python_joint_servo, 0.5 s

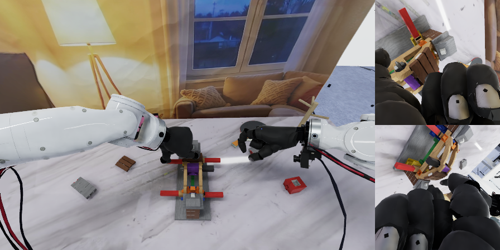R joints 0 -22 -27 -93 26 -30 12, 442 -175 235, -37 66 -65, -93 -26 26, 20, tips -53 -115 189, -42 -143 198, -50 -116 104, -25 -109 113, -14 -106 107. L joints 7 -53 13 -90 64 -30 -2, 497 23 180, 25 8 -96, 29 -96 0, 74, tips -45 94 214, -31 182 219, -23 116 122, -2 109 119, 11 106 112. Camera 164 -9 619, 72 1 -69, 0 -100 -2
right.servo_j([0.004, -0.389, -0.465, -1.623, 0.449, -0.530, 0.215])
right.gripper.move(0.020)
right.move_thumb(-0.053, -0.115, 0.189)
right.move_index(-0.042, -0.143, 0.198)
right.move_middle(-0.050, -0.116, 0.104)
right.move_ring(-0.025, -0.109, 0.113)
right.move_little(-0.014, -0.106, 0.107)
left.servo_j([0.115, -0.931, 0.227, -1.577, 1.109, -0.521, -0.032])
left.gripper.move(0.074)
left.move_thumb(-0.045, 0.094, 0.214)
left.move_index(-0.031, 0.182, 0.219)
left.move_middle(-0.023, 0.116, 0.122)
left.move_ring(-0.002, 0.109, 0.119)
left.move_little(0.011, 0.106, 0.112)

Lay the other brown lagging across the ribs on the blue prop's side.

right.gripper.move(0.022)
right.move_thumb(-0.053, -0.116, 0.189)
left.servo_j([0.175, -0.854, 0.193, -1.704, 0.933, -0.268, -0.377])
left.gripper.move(0.077)
left.move_index(-0.031, 0.181, 0.219)
left.move_little(0.011, 0.106, 0.111)
